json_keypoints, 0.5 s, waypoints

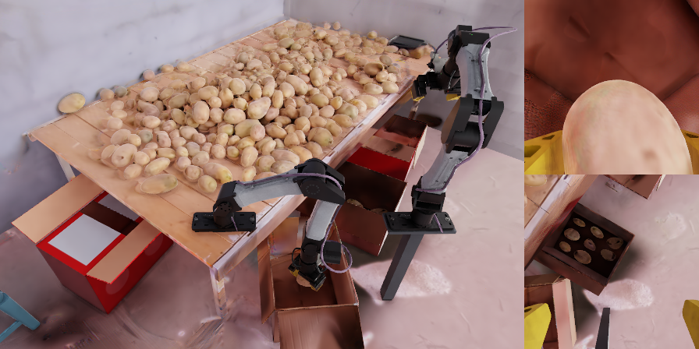R 269 -360 750, 44 -2 -90, -1 -100 2, 94. L -45 35 194, 0 -1 -100, -67 -74 1, 66. Camera -747 198 1325, 75 -1 -66, -1 -100 0
{"right": {"points": [215.7, -357.4, 857.6, 269.4, -302.6, 749.0, 268.5, -417.0, 751.1]}, "left": {"points": [-44.5, 36.1, 313.7, -73.6, 3.3, 193.9, -15.7, 67.4, 193.4]}}

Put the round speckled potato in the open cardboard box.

{"left": {"points": [-45.1, 39.0, 312.7, -60.0, 22.6, 192.6, -29.9, 55.9, 192.7]}}
